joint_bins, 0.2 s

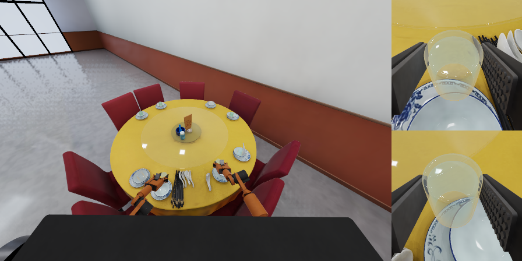R joints 117 -93 -105 -50 -12 29 22, 617 -182 128, 76 4 -64, 5 -100 -1, 45. L joints -74 -94 115 -89 29 30 -25, 506 238 124, 74 -17 -65, -23 -97 0, 47. Torso joints 180. Base. Camera 54 3 1007, 73 0 -68, 1 -100 1

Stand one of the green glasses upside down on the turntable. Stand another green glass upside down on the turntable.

133 127 126 135 129 127 126 121 122 127 128 133 127 128 128 135 128 128 128 128
